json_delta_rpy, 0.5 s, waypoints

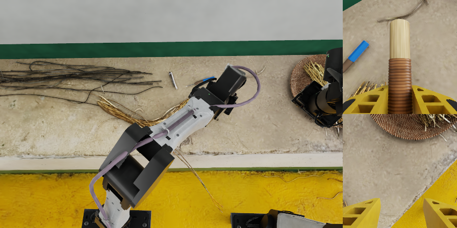R 316 -311 208, 28 -24 -93, -72 -70 -4, 43. L 407 -104 95, 52 -33 -78, -54 -84 0, 20. Camera 61 59 787, 37 1 -93, 2 -100 0

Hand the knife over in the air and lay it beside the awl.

{"right": {"position": {"x": -18.1, "y": -30.6, "z": 14.5}, "rotation": {"roll": -8.4, "pitch": -4.7, "yaw": 6.1}, "grip": 0.47}, "left": {"position": {"x": 34.8, "y": -12.9, "z": -19.3}, "rotation": {"roll": 0.2, "pitch": -0.6, "yaw": 19.9}, "grip": 0.00}}
